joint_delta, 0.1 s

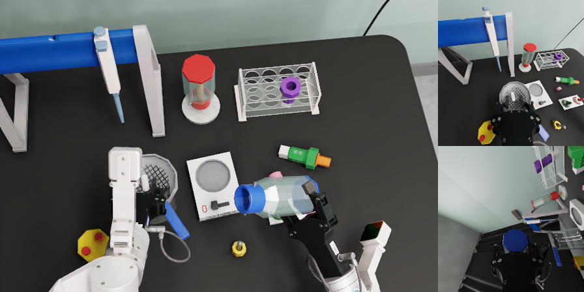R joints -18 36 -21 -105 137 12 35, 424 -170 200, 87 37 34, 9 54 -84, 58. L joints -42 36 66 -116 -86 26 72, 483 76 154, 79 -10 -61, -13 -99 0, 30. Camera 179 -19 1007, 39 -4 -92, -11 -99 0

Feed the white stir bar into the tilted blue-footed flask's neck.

R500500500500500500500487 L504502508518512495475494
